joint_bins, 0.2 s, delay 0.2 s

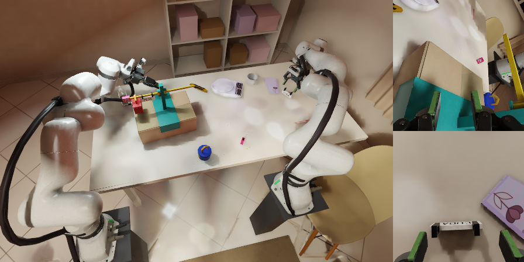R joints -39 67 14 -46 2 92 -142, 628 -795 55, -16 39 -91, 92 39 1, 85. L joints -9 56 -7 -60 -60 98 61, 669 82 222, -30 -86 -41, -65 -13 75, 38. Camera -306 84 1084, 57 -13 -81, -23 -97 0

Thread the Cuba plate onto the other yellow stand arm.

127 127 128 125 128 131 127 254 128 128 128 128 128 128 128 112
